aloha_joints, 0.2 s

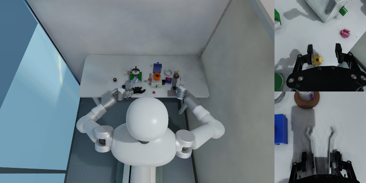R joints 54 52 -70 -89 105 25 -50, 573 -308 19, 63 -11 -77, -18 -98 -1, 53. L joints -38 39 55 -94 -70 33 1, 516 25 55, 52 -67 -53, -61 -72 32, 40. Camera -165 26 1303, 46 3 -89, 7 -100 0
[-0.662, 0.675, 0.956, -1.639, -1.220, 0.577, 0.013, 0.57, 0.941, 0.899, -1.219, -1.545, 1.834, 0.436, -0.873, 0.75]

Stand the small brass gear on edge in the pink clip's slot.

[-0.708, 0.702, 1.019, -1.662, -1.108, 0.594, -0.026, 0.57, 0.941, 0.899, -1.219, -1.545, 1.834, 0.436, -0.873, 0.77]
